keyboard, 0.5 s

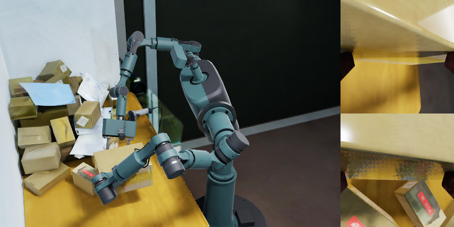R -243 1118 1330, -8 77 -63, -88 -35 -32, 86. L -179 1119 1158, 26 66 71, 76 -60 27, 86. Base. Head 0 72. Camera 1350, 0 56 83, 100 0 0

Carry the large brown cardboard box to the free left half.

R> f13 s23 e2 L> a7 f13 s25 e3 H 0.0 0.2
